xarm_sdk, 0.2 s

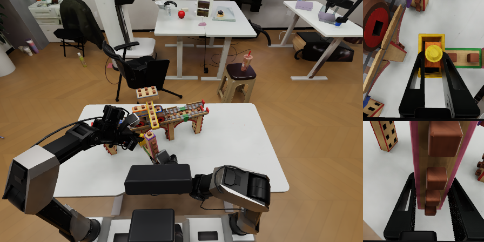R 239 37 160, 78 58 -26, 60 -80 0, 31. L 313 103 197, 42 -56 -72, -80 -60 0, 17. Camera -86 -54 804, 62 -4 -78, -4 -100 1
right.set_servo_cartesian([239.1, 37.4, 159.8, 179.2, -75.1, 37.4])
right.set_gripper_position(283)
left.set_servo_cartesian([313.3, 103.1, 197.1, -179.6, -44.2, -53.6])
left.set_gripper_position(149)

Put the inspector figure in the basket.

right.set_servo_cartesian([239.0, 37.3, 159.6, 179.3, -75.2, 37.3])
right.set_gripper_position(0)
left.set_servo_cartesian([313.3, 103.2, 196.2, -179.3, -43.8, -53.8])
left.set_gripper_position(339)
